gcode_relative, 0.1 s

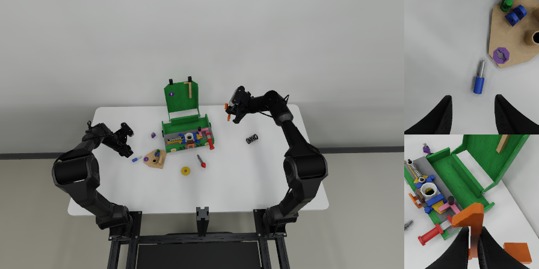R 412 -137 269, 37 60 -71, 90 -42 11, 7. L 310 326 100, 13 -20 -97, -75 -66 4, 35. Camera -126 -9 991, 50 -1 -87, -2 -100 1

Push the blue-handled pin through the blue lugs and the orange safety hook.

T1 G91 G1 X0.0 Y0.0 Z0.0 A0.0 B0.0 C0.0 S0.0
T2 G91 G1 X-1.1 Y3.7 Z-11.3 A-0.8 B-0.4 C-1.3 S35.6
